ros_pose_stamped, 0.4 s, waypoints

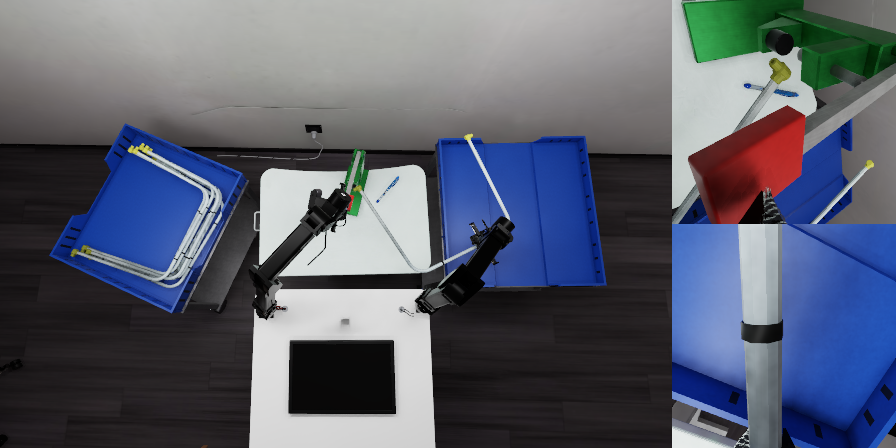R 218 -523 144, 4 -7 -100, -91 -42 0, 13. L 357 -15 330, 44 -33 -84, 81 -25 53, 0. Camera 6 3 1712, 20 1 -98, -3 -100 -2
right_pose: {position: {x: 0.2180, y: -0.5225, z: 0.1438}, orientation: {x: 0.841, y: -0.540, z: 0.035, w: 0.021}}
right_gripper: {position: 0.0127}
left_pose: {position: {x: 0.3573, y: -0.0146, z: 0.3301}, orientation: {x: 0.786, y: 0.548, z: 0.090, w: 0.272}}
left_gripper: {position: 0.0000}

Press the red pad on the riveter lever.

right_pose: {position: {x: 0.2337, y: -0.5089, z: 0.1419}, orientation: {x: 0.841, y: -0.540, z: 0.036, w: 0.020}}
right_gripper: {position: 0.0000}
left_pose: {position: {x: 0.3575, y: -0.0147, z: 0.3303}, orientation: {x: 0.786, y: 0.548, z: 0.090, w: 0.272}}
